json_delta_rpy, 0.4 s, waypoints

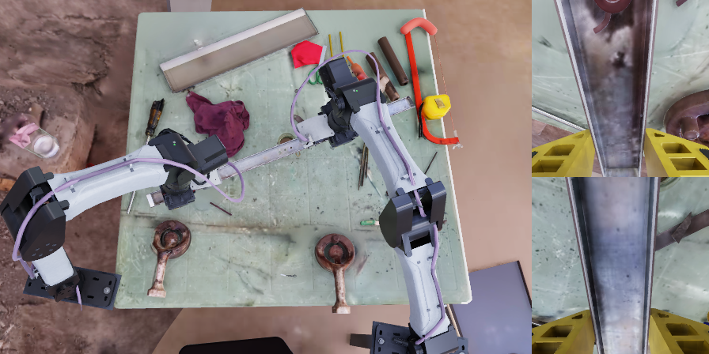R 455 -138 77, 14 8 -99, 84 52 17, 32. L 241 200 84, 5 24 -97, -84 -51 -17, 32. Camera -15 -58 1051, 32 6 -95, 17 -98 0

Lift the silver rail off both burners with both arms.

{"right": {"position": {"x": 7.4, "y": -1.0, "z": -60.2}, "rotation": {"roll": -1.7, "pitch": 2.9, "yaw": 1.6}, "grip": 0.00}, "left": {"position": {"x": 0.1, "y": -6.2, "z": -65.4}, "rotation": {"roll": -2.2, "pitch": 3.3, "yaw": 1.4}, "grip": 0.00}}
